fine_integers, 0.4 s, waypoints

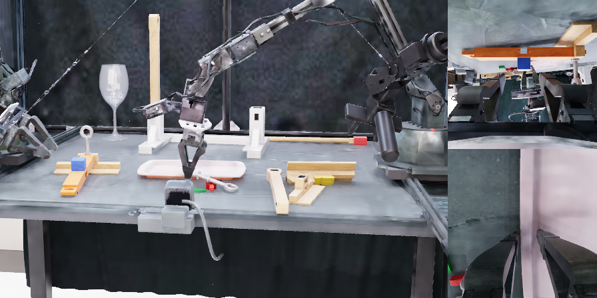R -101 18 18, -2 19 -98, 100 7 -1, 17. L -167 285 70, 17 -85 -50, 98 13 11, 48. Camera -1398 -212 321, 97 12 -19, 12 -99 1
-10099,1841,1812,-20339,-21888,-1940,1659,-16728,28453,7020,14898,15978,-7324,4804

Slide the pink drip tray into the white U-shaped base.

-1212,4242,1735,-21763,-20618,-2072,0,-16725,28451,7020,14901,15974,-7328,4774
